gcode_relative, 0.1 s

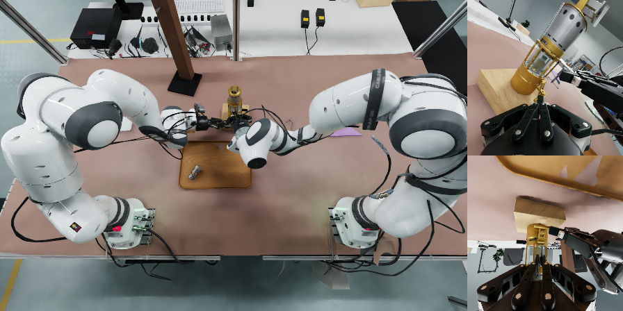R 452 20 164, 87 23 -43, -26 97 1, 9. L 447 53 88, 18 -94 -30, -70 -33 64, 0. Camera -53 17 935, 35 1 -94, -1 -100 -1

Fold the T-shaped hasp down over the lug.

T1 G91 G1 X0.0 Y0.0 Z0.0 A0.0 B0.0 C0.0 S0.0
T2 G91 G1 X2.4 Y-0.5 Z-1.5
